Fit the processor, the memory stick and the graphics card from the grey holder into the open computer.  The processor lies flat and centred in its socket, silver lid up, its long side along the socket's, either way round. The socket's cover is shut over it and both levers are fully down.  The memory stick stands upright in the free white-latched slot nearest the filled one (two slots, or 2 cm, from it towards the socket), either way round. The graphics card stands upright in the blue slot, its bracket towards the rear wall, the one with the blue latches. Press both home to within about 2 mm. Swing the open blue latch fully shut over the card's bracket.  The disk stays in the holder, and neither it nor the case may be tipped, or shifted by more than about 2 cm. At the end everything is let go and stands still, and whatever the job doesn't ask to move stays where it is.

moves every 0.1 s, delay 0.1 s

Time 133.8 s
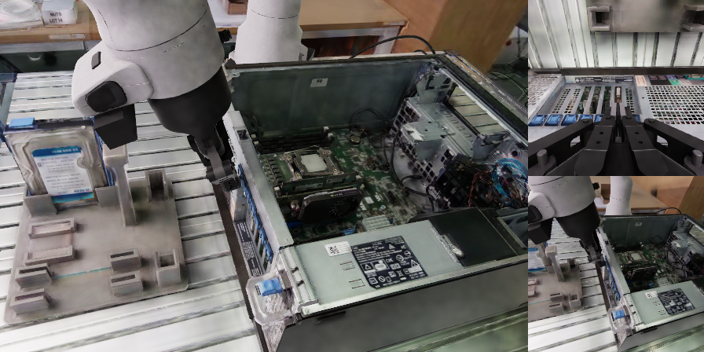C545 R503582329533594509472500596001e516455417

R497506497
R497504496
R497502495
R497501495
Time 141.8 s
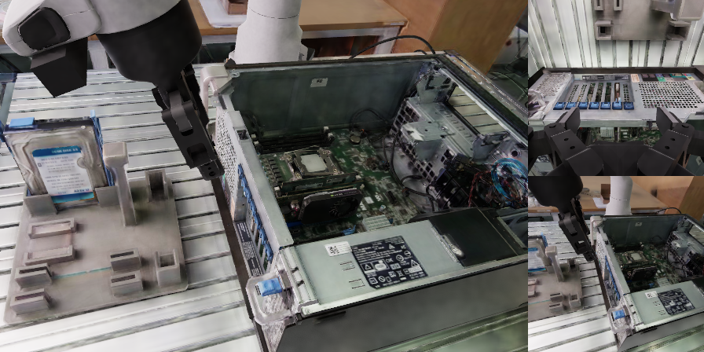C545 R496567327533594511471499596085e514453421

hold
hold
hold
hold
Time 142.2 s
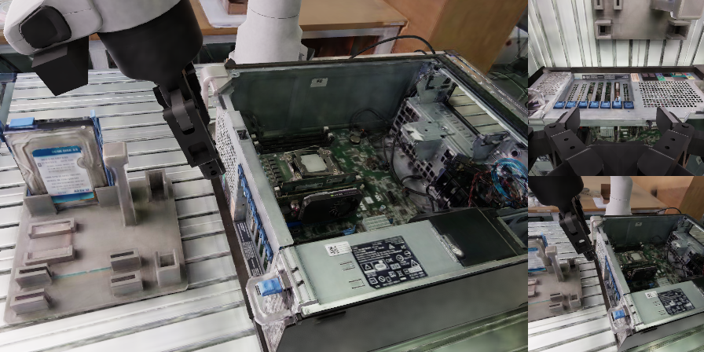C545 R496567327533594511471499596085e514453421

hold
hold
hold
hold
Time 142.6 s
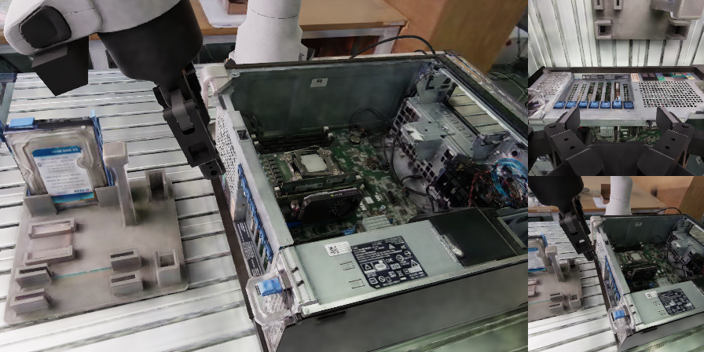C545 R496567327533594511471499596085e514453421

hold
hold
hold
hold
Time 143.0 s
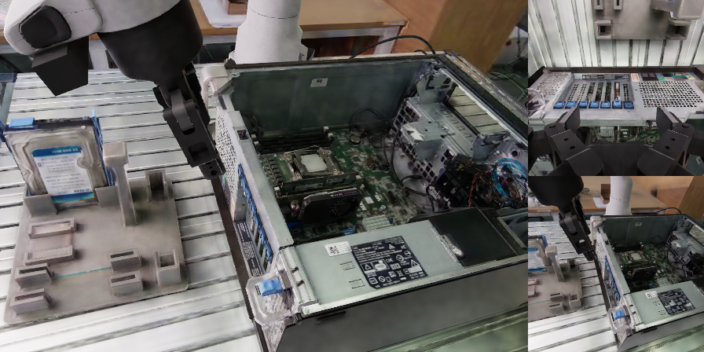C545 R496567327533594511471499596085e514453421

done
